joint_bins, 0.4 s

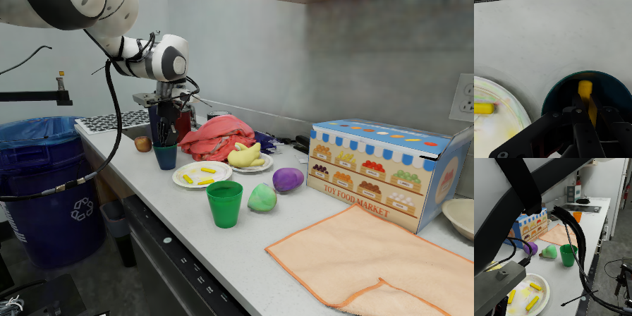R joints 23 37 14 -82 0 110 45, 542 410 56, -21 5 -98, 18 98 1, 12. Camera 163 -340 351, 63 68 -37, 73 -69 -2

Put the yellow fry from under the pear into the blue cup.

128 128 128 128 128 128 129 79
